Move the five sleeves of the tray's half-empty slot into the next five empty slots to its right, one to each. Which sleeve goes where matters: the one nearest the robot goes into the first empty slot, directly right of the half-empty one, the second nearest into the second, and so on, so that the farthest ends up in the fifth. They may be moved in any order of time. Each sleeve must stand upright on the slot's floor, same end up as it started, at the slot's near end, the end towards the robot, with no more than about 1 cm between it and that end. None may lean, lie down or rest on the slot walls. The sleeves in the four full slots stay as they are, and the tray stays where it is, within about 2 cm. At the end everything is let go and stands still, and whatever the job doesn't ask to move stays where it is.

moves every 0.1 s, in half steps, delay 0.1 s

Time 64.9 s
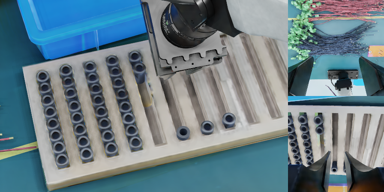C560 R510685366485591539597505526026 L397623302485586548595500530087

R453504526496504492500
R464506519496504492500
R476510509497504490500
R484514503497504490500
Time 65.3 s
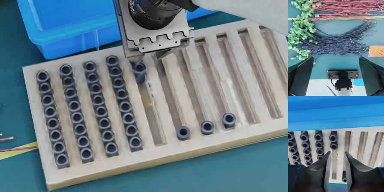C560 R502687371485592537597505525026 L397623302485586548595500530087

R489514501497504490500
R494514500497502490500
R496510499499502491500
R496506499500502494500
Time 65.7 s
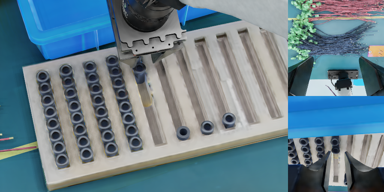C560 R501690371488593534597504524026 L397623302485586548595500530087

R496504501500502494500
R496506501500502494500
R496508499501502492500
R494508498501502492500
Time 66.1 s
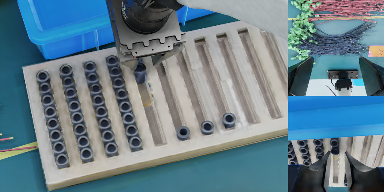C560 R501691371489594533597503524026 L397623302485586548595500530087

R494506498500502494500
R493506496500500494500
R494506498500500494500
R493508496500500494500
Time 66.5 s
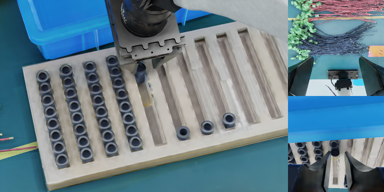C560 R501692371490594532597502524026 L397623302485586548595500530087

R493506496500500494500
R492504497500500494500
R494500498502500494500
R494498498
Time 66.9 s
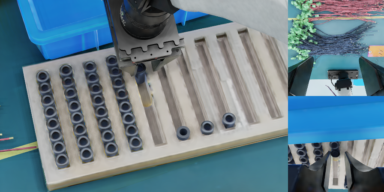C560 R501693370490594532597502524026 L397623302485586548595500530087

R494498498
R494498498
R496498501
hold
hold
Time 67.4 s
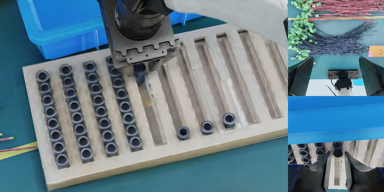C560 R500693370491594533597500525026 L397623302485586548595500530087

hold
hold
hold
hold
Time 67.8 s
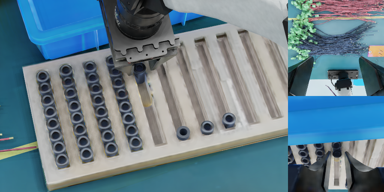C560 R500693371492594533597499524026 L397623302485586548595500530087

hold
R498500499500500500483
R498500499500500500483
R500500500500500500491
R500500500500500500494
